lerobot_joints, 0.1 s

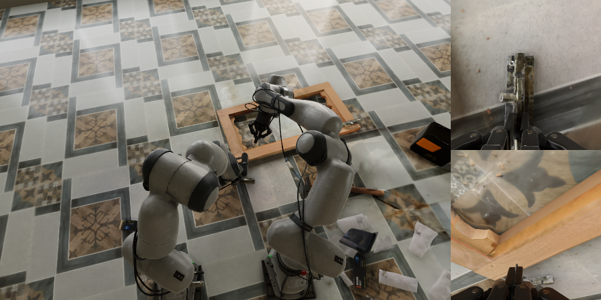R joints -31 59 43 -75 -16 91 40, 588 -186 90, -51 29 -81, -50 -87 0, 5. L joints -34 24 -3 -136 -57 161 115, 405 -78 20, -4 -34 -94, -99 14 -1, 12. Camera -108 11 1244, 49 -2 -87, -8 -100 -2
{"right_j1.pos": -31.0, "right_j2.pos": 59.3, "right_j3.pos": 43.5, "right_j4.pos": -74.6, "right_j5.pos": -16.1, "right_j6.pos": 90.9, "right_j7.pos": 40.0, "right_grip.pos": 6, "left_j1.pos": -34.1, "left_j2.pos": 23.8, "left_j3.pos": -2.7, "left_j4.pos": -135.6, "left_j5.pos": -57.2, "left_j6.pos": 160.7, "left_j7.pos": 115.1, "left_grip.pos": 13}

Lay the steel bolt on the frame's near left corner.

{"right_j1.pos": -31.0, "right_j2.pos": 59.3, "right_j3.pos": 43.5, "right_j4.pos": -74.6, "right_j5.pos": -16.1, "right_j6.pos": 90.9, "right_j7.pos": 40.0, "right_grip.pos": 0, "left_j1.pos": -35.9, "left_j2.pos": 16.9, "left_j3.pos": 1.0, "left_j4.pos": -137.3, "left_j5.pos": -48.6, "left_j6.pos": 156.5, "left_j7.pos": 105.1, "left_grip.pos": 0}
